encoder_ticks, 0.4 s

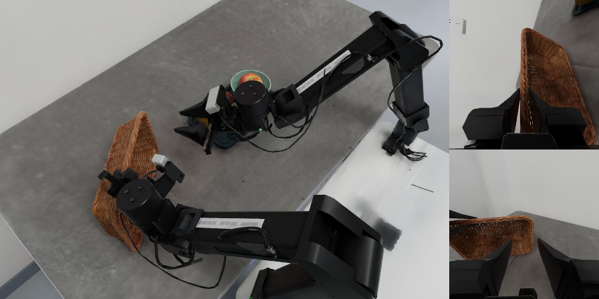R joints 57 118 81 24 22 7, 387 161 193, 82 52 -24, 53 -85 -2, 48. L joints 18 70 33 17 28 78, 383 345 189, 92 -17 -34, -38 -30 -88, 14. Camera -29 486 814, 38 -44 -81, -75 -66 0
2693,3393,2969,2318,2300,2124,48,2252,2844,2427,2241,2370,2935,14

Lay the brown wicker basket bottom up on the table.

2702,3524,3148,2291,2267,2088,48,2269,2886,2422,2346,2398,2978,0
